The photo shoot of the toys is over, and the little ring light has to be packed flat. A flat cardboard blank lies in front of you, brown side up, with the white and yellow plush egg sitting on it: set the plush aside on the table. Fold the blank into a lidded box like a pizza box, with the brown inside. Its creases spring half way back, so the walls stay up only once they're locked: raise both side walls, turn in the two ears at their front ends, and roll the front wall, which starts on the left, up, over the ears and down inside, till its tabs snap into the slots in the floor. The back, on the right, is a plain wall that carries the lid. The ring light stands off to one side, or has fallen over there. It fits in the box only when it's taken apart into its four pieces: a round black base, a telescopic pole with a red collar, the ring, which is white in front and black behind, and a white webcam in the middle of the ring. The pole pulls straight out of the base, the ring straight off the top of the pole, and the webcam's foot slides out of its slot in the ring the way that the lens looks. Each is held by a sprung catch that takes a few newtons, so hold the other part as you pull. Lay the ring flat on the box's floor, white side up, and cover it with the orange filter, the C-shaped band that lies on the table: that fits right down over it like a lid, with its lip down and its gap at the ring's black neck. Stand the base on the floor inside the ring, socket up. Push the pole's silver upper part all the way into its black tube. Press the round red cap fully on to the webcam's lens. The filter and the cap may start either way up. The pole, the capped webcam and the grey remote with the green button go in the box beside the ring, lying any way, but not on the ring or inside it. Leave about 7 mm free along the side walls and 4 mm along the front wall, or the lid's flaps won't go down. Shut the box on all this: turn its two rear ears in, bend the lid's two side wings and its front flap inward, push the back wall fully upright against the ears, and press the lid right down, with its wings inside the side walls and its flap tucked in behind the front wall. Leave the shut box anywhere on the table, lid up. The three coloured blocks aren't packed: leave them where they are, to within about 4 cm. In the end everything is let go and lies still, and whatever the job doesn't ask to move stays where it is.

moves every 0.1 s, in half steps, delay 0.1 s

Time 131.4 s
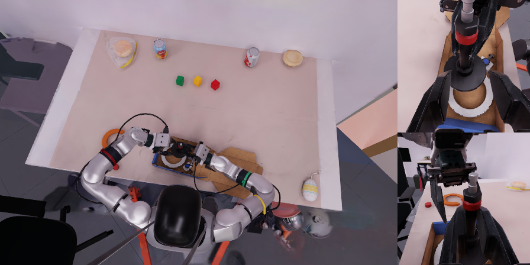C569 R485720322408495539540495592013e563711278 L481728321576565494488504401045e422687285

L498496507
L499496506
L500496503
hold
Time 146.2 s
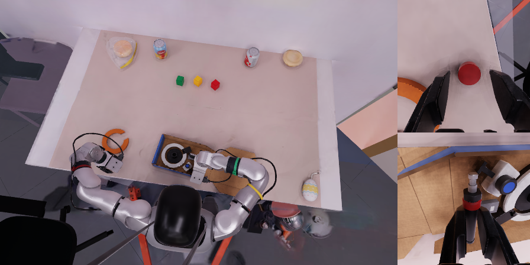C569 R505754311484598515405481524013e554695290 L413758307522597488459498409048e416695278

R503516500
R501518502
R502514503
R501514502
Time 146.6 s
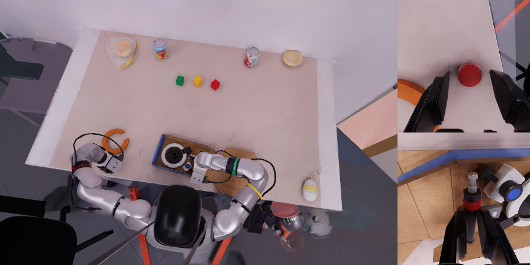C569 R505757311484598515405481524013e554696290 L413759307522597488459498409048e416696278

R503516500
R502518499
R501514502
R501510502
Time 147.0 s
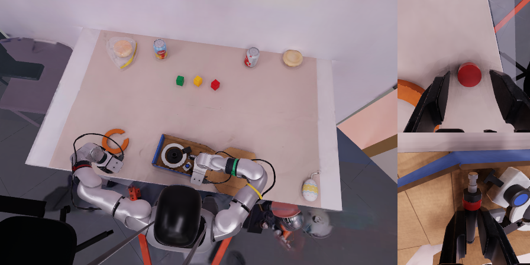C569 R505759311484598515405481524013e553697290 L413759307521597488459498409048e416696278

R500500500
R500500500
hold
hold
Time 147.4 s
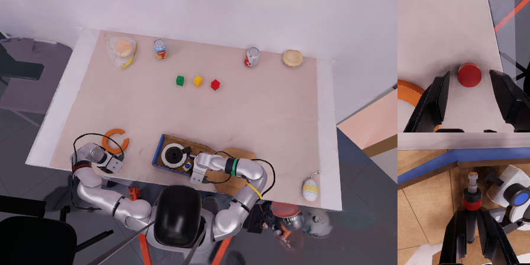C569 R505759312484598515405481524013e553698290 L413759307521597488458498409048e416696278

hold
R500500500500500500514 L500500500500500500460
R500498500500500500509 L500500500500500500460
R502498499500500500506 L500500500500500500465
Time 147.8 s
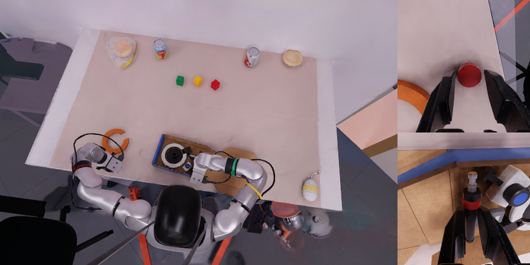C569 R505759312484598515405481524015e553698290 L413759307521597488458498409034e416696278

L500500500500500500473
R503484498 L500500500500500500473
R506472495 L500500500500500500473
R504466495
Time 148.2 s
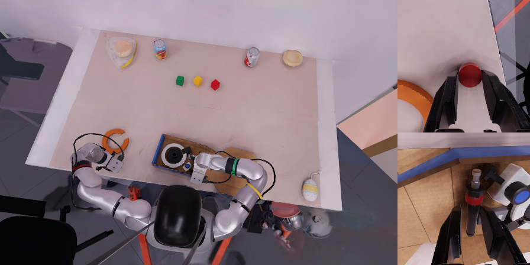C569 R506758312485598515405482525022e553697290 L413759307521597488458498409027e416696278

R498476494
R496480495
R498480497
R500478497
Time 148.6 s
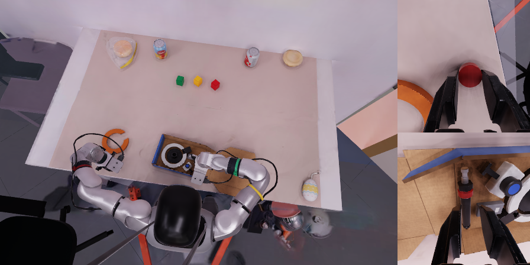C569 R507754311485598515405482525022e555695289 L413759307521597488458498409027e416696278

R500478497
R500480497
R498480497
R498484497
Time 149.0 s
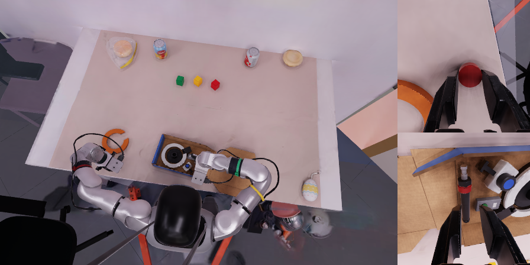C569 R507751311485598515405482525022e555693288 L413759307521597488458498409027e416696278

R497490500
R497494500
R498496501
R498496501
R498496501
R498496501
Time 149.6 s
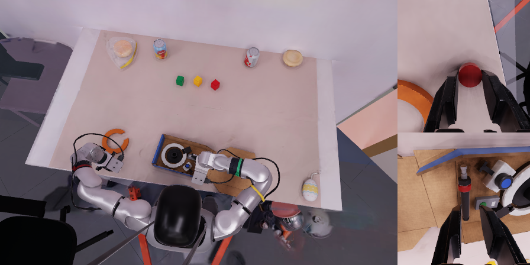C569 R507750310485598515405482525022e556692288 L413759307521597488458498409027e416696278

R498496501
hold
hold
hold
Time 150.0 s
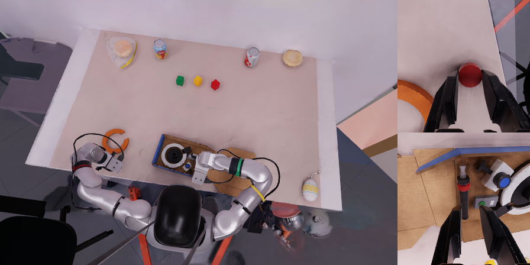C569 R507749310485598516405481524022e556692288 L413759307521597488458498409027e416696278

hold
R513496498495508506500 L519478506
R528494497490518510500 L537454513
R534492495485522513500 L553442515
R533494491483522515500 L565456514497504500490
R536492491483524515500 L575464514499506498490
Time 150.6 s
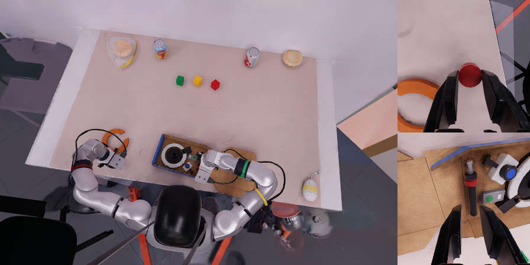C569 R512748310480597512409477534022e560691284 L418752309521597488459498409027e416691276

R534492492485524513500 L578472515500508500490
R530494493485524513500 L580476513500508500490
R528496494483524515500 L583480515500510500490
R528494494483524515500 L586482516502510499490
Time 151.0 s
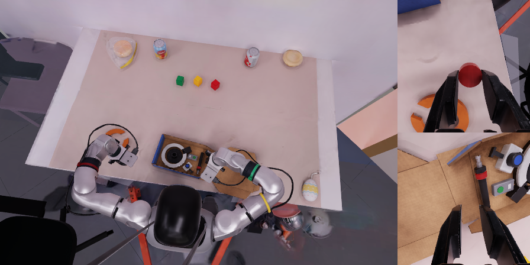C569 R518746309474596508417474549022e565690279 L431747311520597486455497411027e416688275

R526494495483524515500 L588482515502510499490
R524496495483526515500 L590482513503510500490
R520498493483524515500 L590482513503510500490
R517498493485526516504 L589482509503510498490
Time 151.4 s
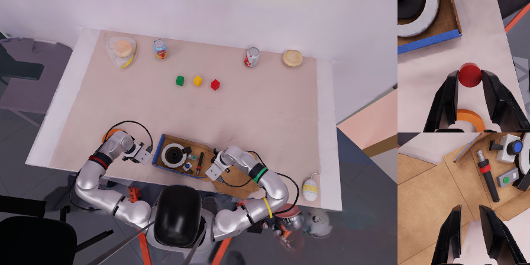C569 R522745308467594503428473563022e568690275 L445745314519597485451496413027e419687280

R514500495485526516500 L589482506503510498490
R512500496483526515500 L591482502502510496490
R506502495483526515505 L593482498503510498490
R505502494483526515505 L591484495503508498490
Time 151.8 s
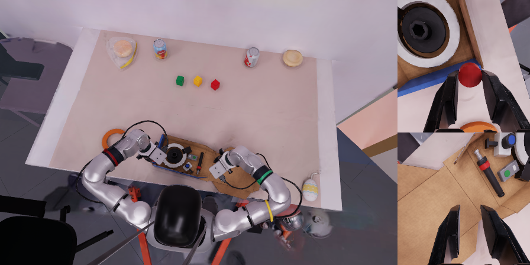C569 R524744307459591501440473575026e570690272 L459744314517597483446495416027e423687287

R504504495483528515500 L591484492504508495490
R504504495483528515505 L592486489504508495490
R502504496483528515500 L592486487502508496490
R501506494485526513500 L589486486503508498490
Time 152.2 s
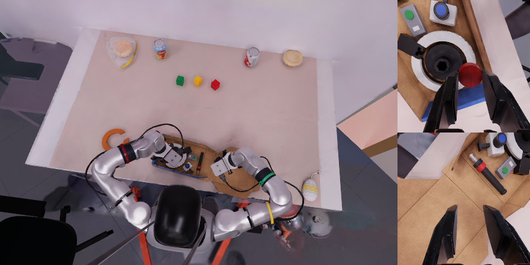C569 R524744307452588499454475585033e570690270 L474744313517597483442495419027e430687293

R501506494483530515500 L578494487503506498490
R501506492482530516500 L564502490504504495490
R500506493482526513500 L553504491e531516519
R498506491484522512508 L544506492
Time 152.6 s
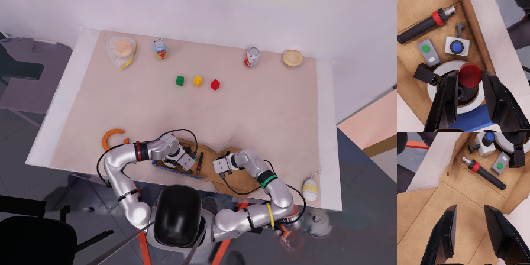C569 R524744307444583501471479593034e571691268 L485745310516597482440495421027e439688299

R500508493486520511508 L533506498505502496490
R501508492487518510505 L527504503506504498490
R502508493488514507500 L524502502506502498490
R502506493489512506500 L521502502505502496490
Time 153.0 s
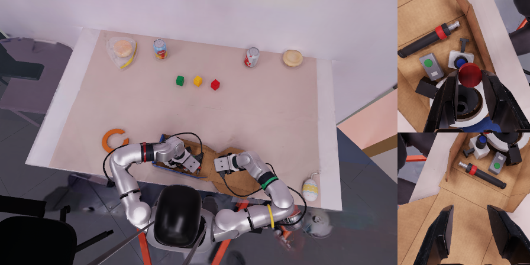C569 R524744306440580503482483597042e572691267 L490748308516597481439494421027e442691301

R502508493489512506500 L518502501505502496490
R503508490486522511500 L516498501505504496490
R502510489479530515500 L511494502505504496490
R500510487475536521508 L508492504
